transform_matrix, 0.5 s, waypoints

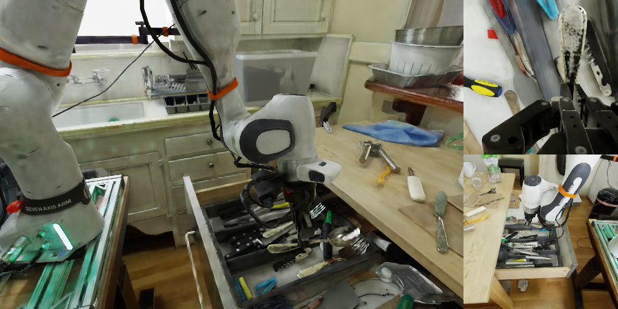R 542 -179 -79, 7 -26 -96, 24 94 -24, 10. Camera 269 -535 371, 23 86 -46, 97 -26 -1
matrix: -0.968 0.239 0.071 0.542 0.214 0.942 -0.259 -0.179 -0.129 -0.236 -0.963 -0.079; gripper: 0.010

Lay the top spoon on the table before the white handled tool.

matrix: -0.769 0.639 -0.014 0.550 0.627 0.750 -0.212 -0.164 -0.125 -0.172 -0.977 0.037; gripper: 0.000
